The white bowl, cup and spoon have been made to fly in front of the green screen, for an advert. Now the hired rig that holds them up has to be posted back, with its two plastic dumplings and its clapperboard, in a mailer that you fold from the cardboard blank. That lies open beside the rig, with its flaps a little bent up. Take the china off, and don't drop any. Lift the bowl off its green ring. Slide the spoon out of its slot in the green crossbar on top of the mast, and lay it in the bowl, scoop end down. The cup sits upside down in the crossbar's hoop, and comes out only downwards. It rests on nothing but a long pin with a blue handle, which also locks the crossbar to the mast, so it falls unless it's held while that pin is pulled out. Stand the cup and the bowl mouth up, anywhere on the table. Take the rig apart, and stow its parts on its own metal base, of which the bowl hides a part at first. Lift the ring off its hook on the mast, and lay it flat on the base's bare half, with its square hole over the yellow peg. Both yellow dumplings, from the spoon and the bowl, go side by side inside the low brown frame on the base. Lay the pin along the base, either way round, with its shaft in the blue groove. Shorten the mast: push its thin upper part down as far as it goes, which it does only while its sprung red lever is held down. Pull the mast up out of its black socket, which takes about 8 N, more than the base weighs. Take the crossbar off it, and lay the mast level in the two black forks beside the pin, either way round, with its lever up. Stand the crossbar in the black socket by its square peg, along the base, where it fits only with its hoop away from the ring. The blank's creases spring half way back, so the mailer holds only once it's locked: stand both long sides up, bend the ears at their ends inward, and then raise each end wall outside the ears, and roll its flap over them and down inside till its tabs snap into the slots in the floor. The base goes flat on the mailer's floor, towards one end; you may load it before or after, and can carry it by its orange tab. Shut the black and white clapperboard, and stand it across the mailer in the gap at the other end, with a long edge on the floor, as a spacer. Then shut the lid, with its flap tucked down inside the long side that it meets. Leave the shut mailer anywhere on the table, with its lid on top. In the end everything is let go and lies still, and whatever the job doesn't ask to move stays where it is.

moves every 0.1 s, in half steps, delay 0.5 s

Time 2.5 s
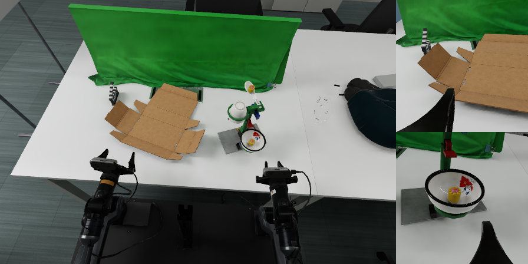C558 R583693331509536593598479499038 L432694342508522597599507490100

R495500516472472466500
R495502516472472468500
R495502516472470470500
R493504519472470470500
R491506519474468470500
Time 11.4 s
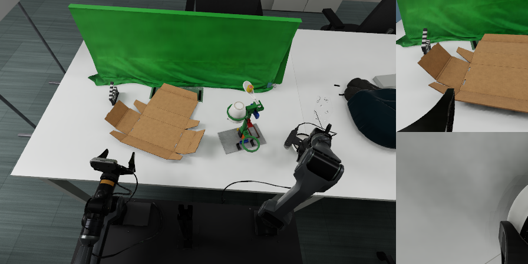C558 R630724357515597520555475580008 L432694342508522597599507490100

R498500500500500500527
R498500500500500500519
hold
hold
hold
hold
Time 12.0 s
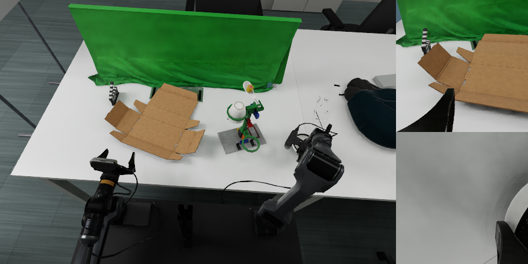C558 R631724357515597520555475579032 L432694342508522597599507490100

R494468494
R491436489
R503420490505504492500
R520416495511508485500
R540426503520514475500
R555432510528518468500
R561434516534520464500
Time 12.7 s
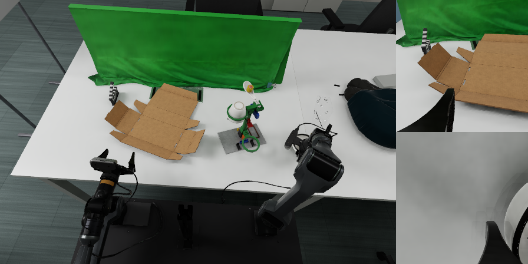C558 R630721356515597520556475579034 L432694342508522597599507490100

R561436516536518463500
R555434518540516465540
R550432523542512467540
R538430527546508471540
R530428532548506475532
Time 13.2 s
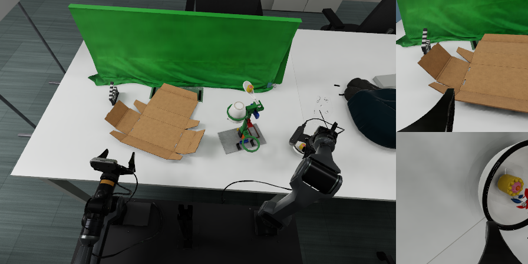C558 R636708355531591528557459571034 L432694342508522597599507490100

R517430537551500478519
R505434540553494482506
R485444543551488490500
R469452546552482496500
R453466545547476507500
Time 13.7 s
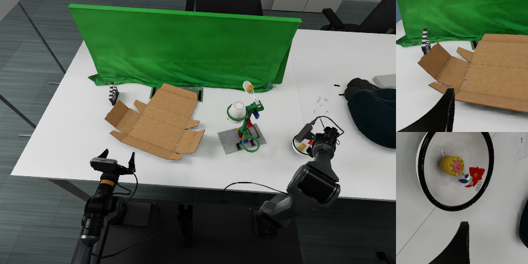C558 R645698359551573545552432552094 L432694342508522597599507490100

R439476544543472515500
R425492539536468524500
R416502534532468528500
R414512526526470532500
R413520520520470535500
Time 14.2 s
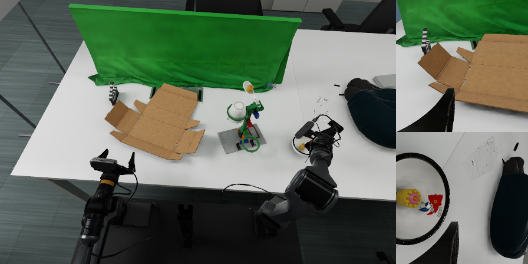C558 R642691366550552569546416530099 L432694342508522597599507490100

R441514512512478525500
R440520506508480530500
R434526505506478534500
R448522504504482528500
R442524500502482530500
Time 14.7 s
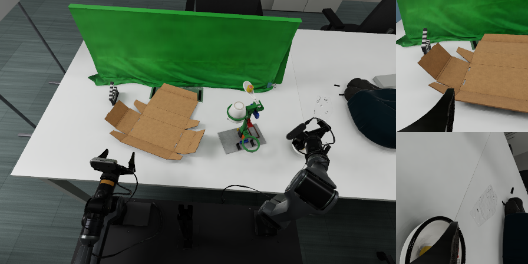C558 R626693372525544586556421524099 L432694342508522597599507490100

R433526495502480534500
R421532489499478542500
R417532484497476544500
R416530480495476546500
R418528478493478547500
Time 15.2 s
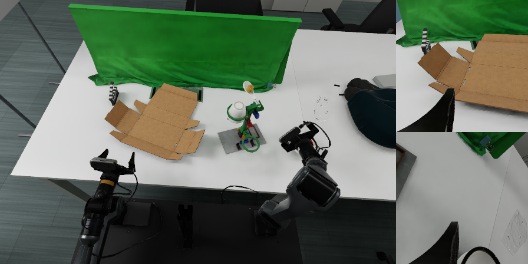C558 R615698372505545589566432531099 L432694342508522597599507490100

R420524473491478547500
R422522471491480547500
R424518467489480547500
R425516465487482547500
R430512467487482545500
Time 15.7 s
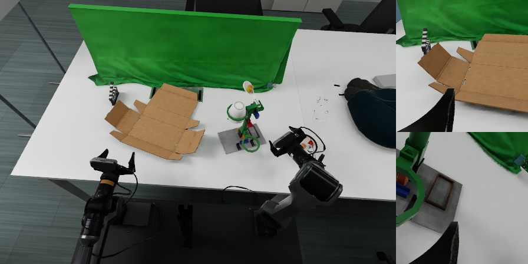C558 R599705368478546586578454544099 L432694342508522597599507490100

R432512469487482543500
R441516490490480529500
R450520505491480517500
R459518517494480506500
R471512522500484502500
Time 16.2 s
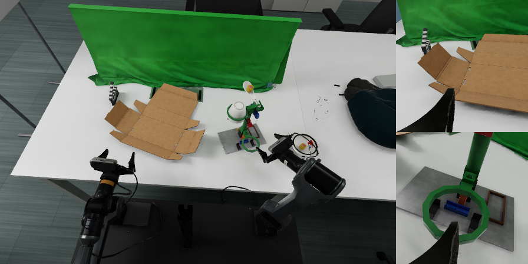C558 R584709362454543578581484557099 L432694342508522597599507490100

R479510521500488498500
R485510519502490498500
R489510521502492498500
R493510521502494498500
R493508521502494496500
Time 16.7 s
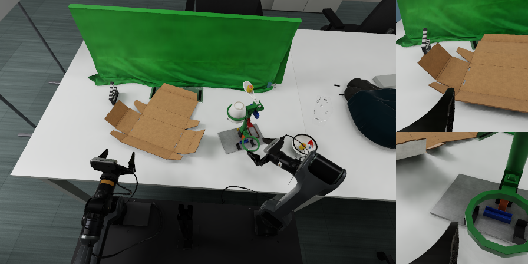C558 R574714361440542568575499566099 L432694342508522597599507490100

R493508521502494496500
R495506518504494496500
R499502514
R503498512
R503498510
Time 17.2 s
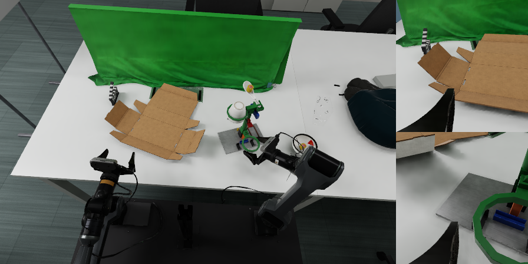C558 R571716363436543564571500571099 L432694342508522597599507490100

R503498510
R503498510
R503498508
R502498506
hold
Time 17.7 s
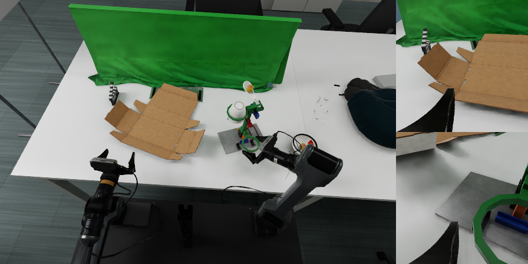C558 R570717364435543562569500572099 L432694342508522597599507490100

hold
hold
hold
R500500500500500500492
R500500500500500500492
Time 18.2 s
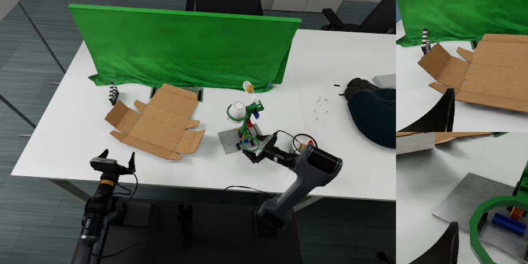C558 R571717365435543563569498573099 L432694342508522597599507490100

R500500500498500500485
R500500500500500500485
R500500500498500500485
R500500498498500500485
R500500498498502500492
R500500498500500500492
R500488498498502500492
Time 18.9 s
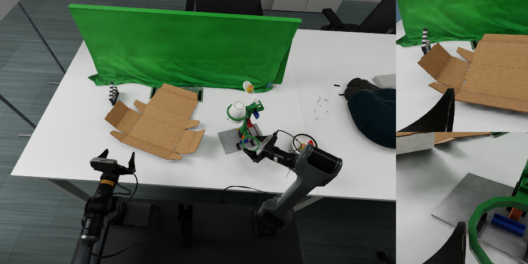C558 R571717365435543563569498573082 L432694342508522597599507490100

R500476500
R500464500
R500458500498502498490
R500456500
R500456500
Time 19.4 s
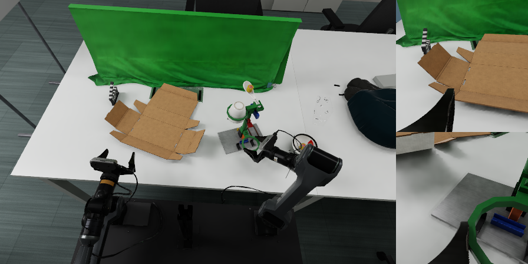C558 R571717365435543563569498573081 L432694342508522597599507490100

R500468500
R500482500
R476490496502516500490
R453490489502532500490
R441494488502546500490
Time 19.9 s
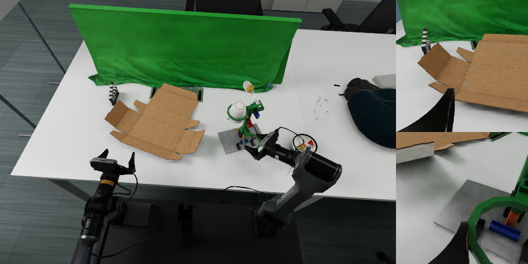C558 R571710365436545563570500571081 L432694342508522597599507490100

R443498490502552500490
R454504505502554500490
R463508515502554500490
R470512528502556500490
R474514532502556500490
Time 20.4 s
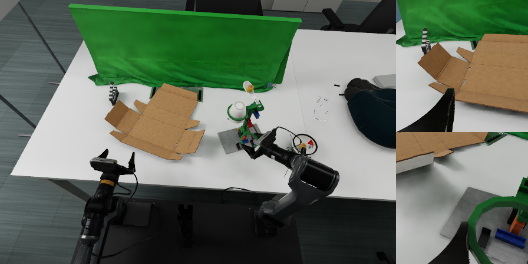C558 R564708364445545570578500562081 L432694342508522597599507490100

R479522538500558500490
R481524543500558498490
R486520551504556498490
R492518553506554498490
R499510538506538498490
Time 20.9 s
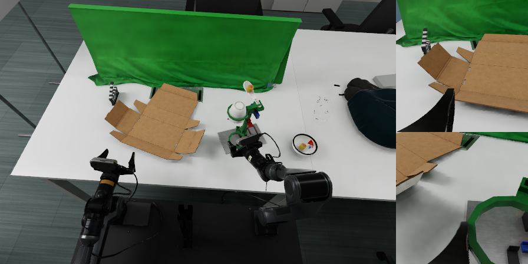C558 R553710367472545585595500532081 L432694342508522597599507490100

R504510534506532496490
R506510532504528496490
R504510532504528496490
R504506526504522496490
R509502519504518496490
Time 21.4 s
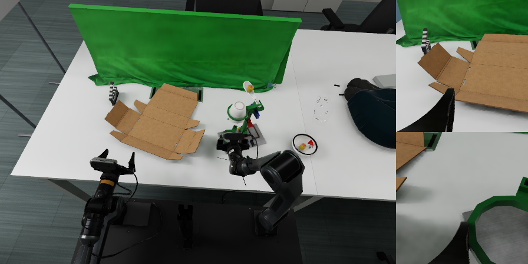C558 R547717375503547588600501496081 L432694342508522597599507490100

R515502515504514496490
R517502515504514496490
R517502515504514496490
R517502515504514496490
R515500513504512494490
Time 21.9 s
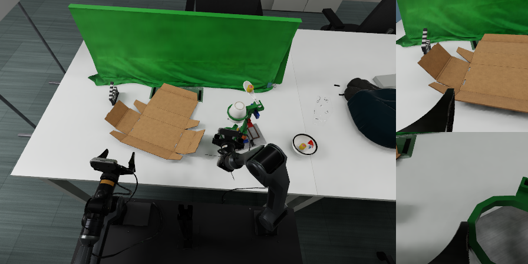C558 R547720380518547586598500480081 L432694342508522597599507490100

R513498509504508494490
R511494507504504494490
R508492505504502496490
R508490505504500496490
R508490505504500496490
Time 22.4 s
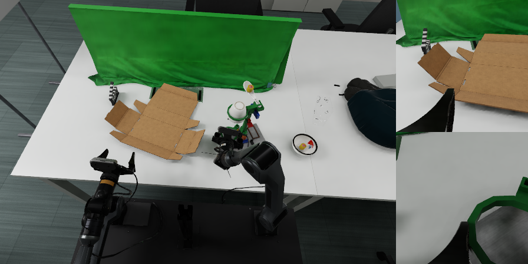C558 R549723382525548584596501472081 L432694342508522597599507490100

R508492505504502496490
R508492505504500496490
R504494504
R502496502
hold
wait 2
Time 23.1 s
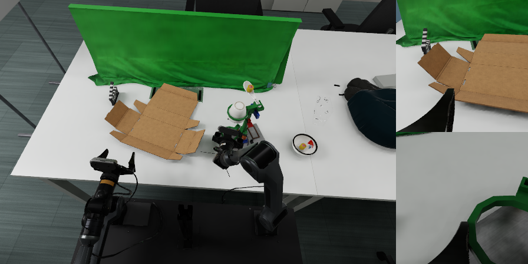C558 R550722383527546584595500470081 L432694342508522597599507490100

R502502498
R504502496500500502490
R506504494500498504490
R507504489
R505504492
R502500494
R502506496
R502514496
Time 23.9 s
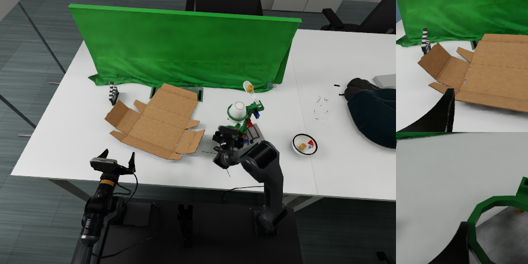C558 R550722383526545585596499471081 L432694342508522597599507490100

R502518496
R504524496
R504524496
R504524494
R504522494
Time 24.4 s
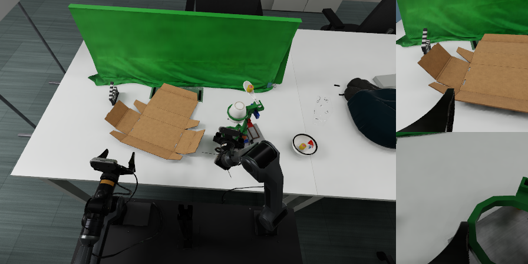C558 R550723383525545586596500472081 L432694342508522597599507490100

R502518494
R500514494
R500514494
R500514494
R500514494
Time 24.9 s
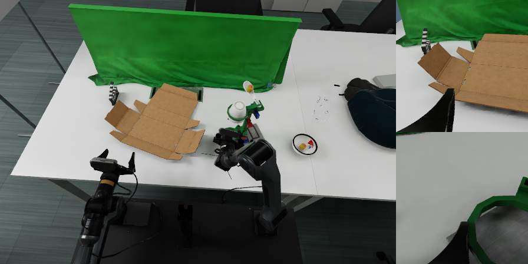C558 R551725383526544586596500471081 L432694342508522597599507490100

R500514494
R500514494
R500514494
R500514494496500502514
R500514494496500502510
R500514494496500502506
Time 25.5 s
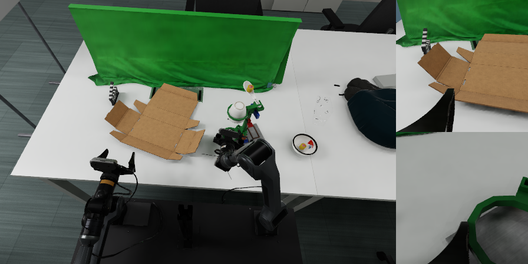C558 R551725383526543586596500472081 L432694342508522597599507490100

R503514492
R501514492
R501514492
R496484476
R493454460
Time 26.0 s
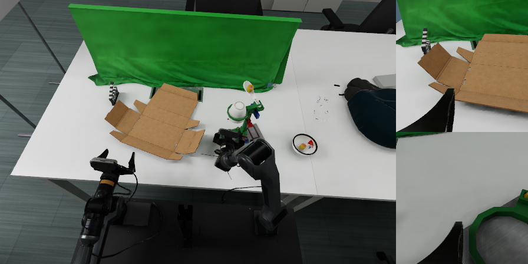C558 R551725383525543587596500472091 L432694342508522597599507490100

R504434436496490500500
R513420423498478498500
R525414420502468502500
R531414420502462506500
R524414434501462514500
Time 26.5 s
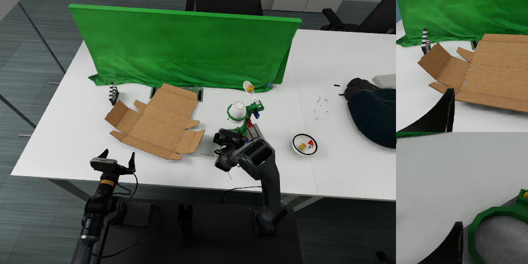C558 R551725380525545586596501471091 L432694342508522597599507490100

R516414449499466520500
R500408466502466522500
R490402475503466520500
R481390485509462513500
R474374496515458509500
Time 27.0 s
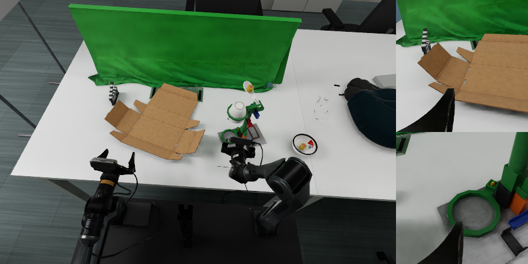C558 R557711363508550586599507487091 L432694342508522597599507490100

R473354512520456501492
R477344522524456492492
R489342541527456484485
R498342552527458480485
R515358573524462476485
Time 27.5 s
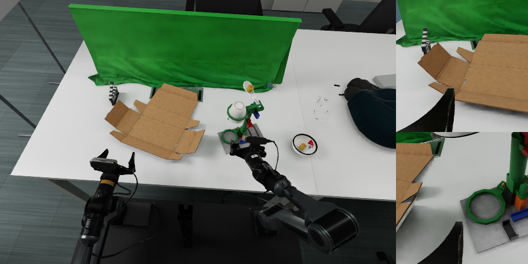C558 R556696357480552583597525507091 L432694342508522597599507490100

R530378586518468475485
R540412585514474475485
R543434577513480479490
R545446571513482479500
R531456548513488483500
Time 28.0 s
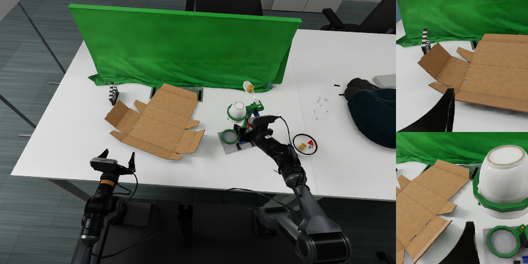C558 R554668366460544580592517536067 L432694342508522597599507490100

R535464548511490485500
R542470549511490485500
R546472553511490485500
R539474545511490487500
R524472528511494489500
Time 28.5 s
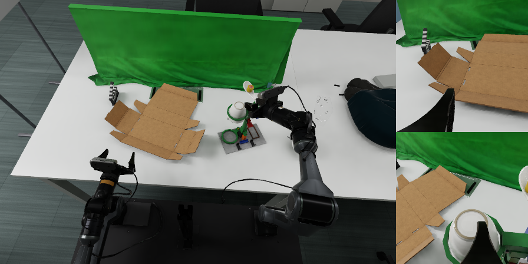C558 R562659382454548575587508548051 L432694342508522597599507490100

R512478523511496491500
R502482522511496491500
R500484524511496491500
R496482522513496491500
R495478520513496491500
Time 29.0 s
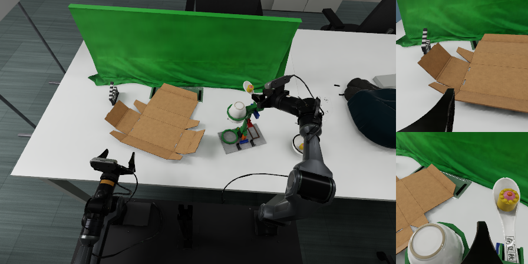C558 R570660392453550573586505551051 L432694342508522597599507490100

R495476520514498493500
R496474524516498493500
R498474524516500493500
R497470520516500493500
R499466514516500493500
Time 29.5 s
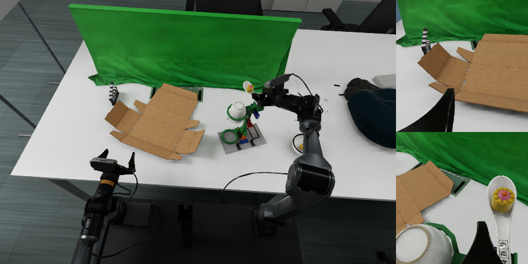C558 R570663395452551572585505553051 L432694342508522597599507490100

R499464510516498493500
R501464510514498493500
R501464510514500495500
R499464508514500495500
R498472504512500495500
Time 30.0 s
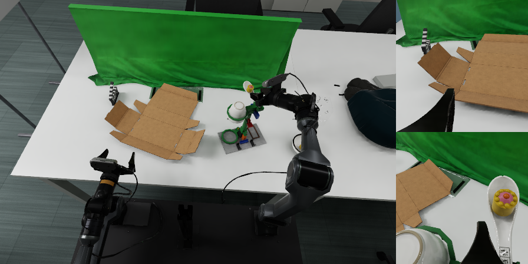C558 R569665397453551571585505553051 L432694342508522597599507490100

R500476502510500495500
R500482500506500498500
R500486498
R500492498
hold
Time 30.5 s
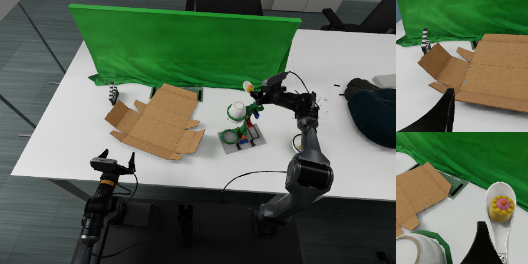C558 R569663398453550573585501553051 L432694342508522597599507490100

hold
hold
hold
R493508511
R485516521
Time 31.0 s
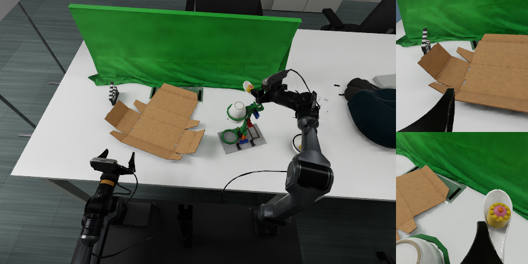C558 R569660399454548574585499553051 L432694342508522597599507490100

R480524529
R481534537
R483538539
R483538539
R488530527
R495522516
R501514510
